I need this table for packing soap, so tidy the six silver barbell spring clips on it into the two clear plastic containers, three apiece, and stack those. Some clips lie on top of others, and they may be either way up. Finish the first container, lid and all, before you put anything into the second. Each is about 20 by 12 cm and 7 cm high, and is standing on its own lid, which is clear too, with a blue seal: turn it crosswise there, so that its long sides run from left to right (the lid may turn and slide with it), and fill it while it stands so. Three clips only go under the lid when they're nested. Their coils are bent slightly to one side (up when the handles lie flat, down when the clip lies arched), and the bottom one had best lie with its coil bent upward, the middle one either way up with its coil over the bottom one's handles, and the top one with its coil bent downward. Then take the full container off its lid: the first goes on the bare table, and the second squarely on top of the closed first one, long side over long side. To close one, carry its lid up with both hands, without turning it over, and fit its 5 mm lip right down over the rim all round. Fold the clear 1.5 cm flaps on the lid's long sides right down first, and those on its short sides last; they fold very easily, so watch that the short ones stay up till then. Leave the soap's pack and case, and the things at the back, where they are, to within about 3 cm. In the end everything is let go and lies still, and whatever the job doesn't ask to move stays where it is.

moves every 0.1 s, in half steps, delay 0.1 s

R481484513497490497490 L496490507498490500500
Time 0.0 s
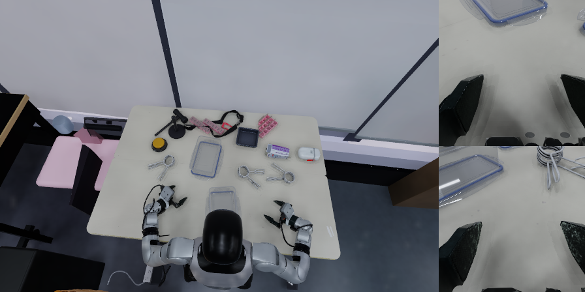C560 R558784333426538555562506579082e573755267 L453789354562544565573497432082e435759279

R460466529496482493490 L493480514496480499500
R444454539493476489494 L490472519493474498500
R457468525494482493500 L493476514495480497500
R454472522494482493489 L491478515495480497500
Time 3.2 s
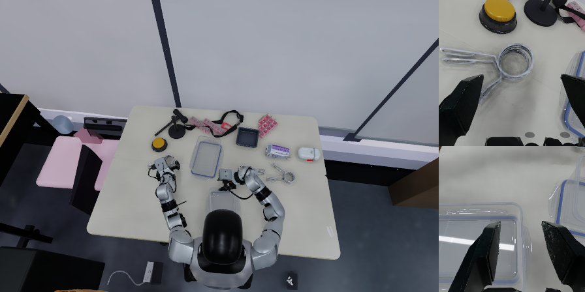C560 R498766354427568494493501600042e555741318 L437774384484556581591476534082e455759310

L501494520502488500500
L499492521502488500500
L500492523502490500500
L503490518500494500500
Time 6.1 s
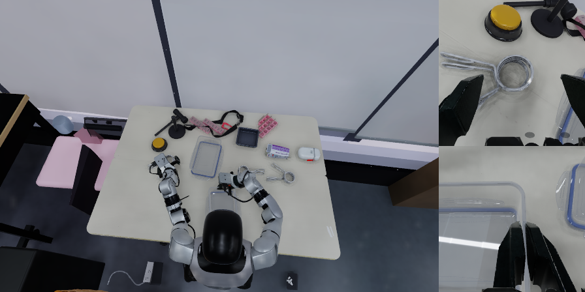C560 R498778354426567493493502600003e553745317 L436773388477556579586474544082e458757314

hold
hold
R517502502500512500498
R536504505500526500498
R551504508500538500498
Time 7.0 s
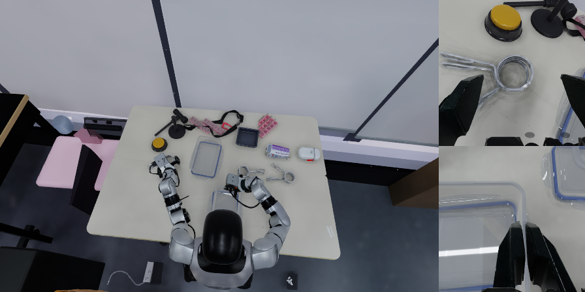C560 R507778355426566511515501599003e562748310 L436773388477556579586474544082e458757314

R563504505497544497498
R565504502497544497498
R566506500497544497498
R567506497497544497498
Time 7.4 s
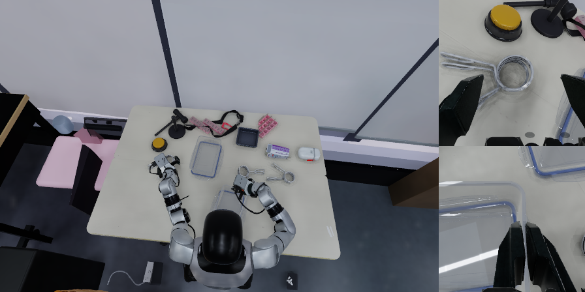C560 R516778355430566528537501593003e567751303 L436773388477556579586474544082e458757314

R567506495497544497498
R566506493497544497498
R567506489497544497498
R567506487497544495498
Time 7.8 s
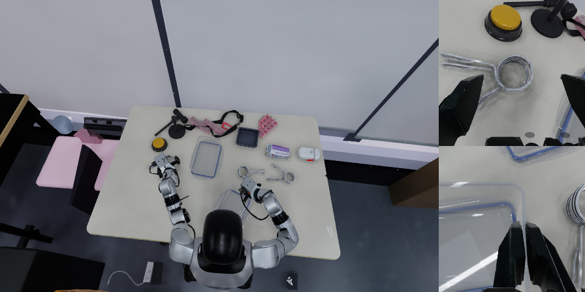C560 R525778353437565543558502582003e569754296 L436773388477556579586474544082e458757314

R564506486497544495498
R562506484495544495498
R563506482495544497498
R562508478495542497498
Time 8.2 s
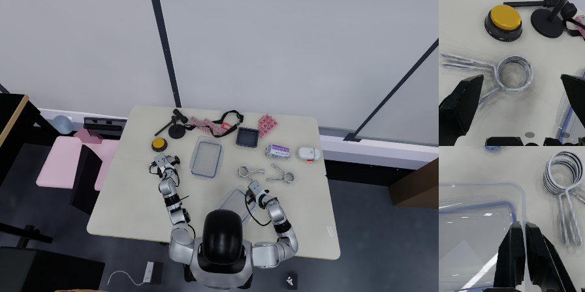C560 R533778351449566556575502566003e569758289 L436773388477556579586474544082e458757314

R562508476497542497498
R557508473497542495498
R557508471495542495498
R554508470495542495498
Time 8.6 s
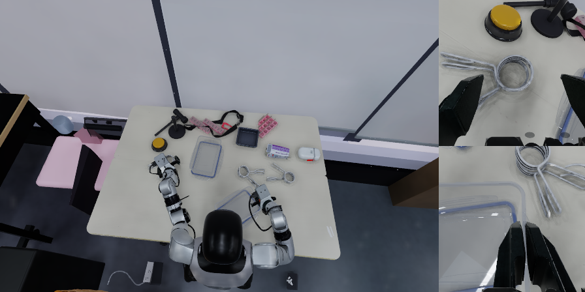C560 R541778348463566566588503547003e566762283 L436773388477556579586474544082e458757314

R556510467495542495498
R556510467496542493498
R547508467495536495498
R532508471493526498498
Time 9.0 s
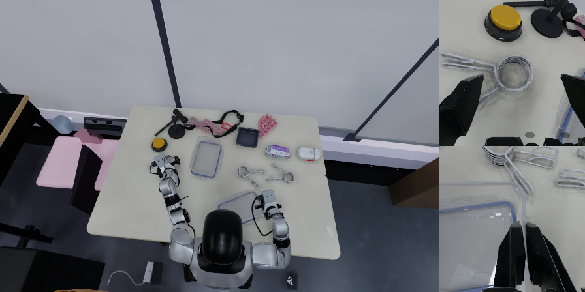C560 R550778344481565573597501524003e562765279 L436773388477556579586474544082e458757314

R525508477494516500498
R524510481493512498498
R523510484495510497498
R523510486495508497498e517488479
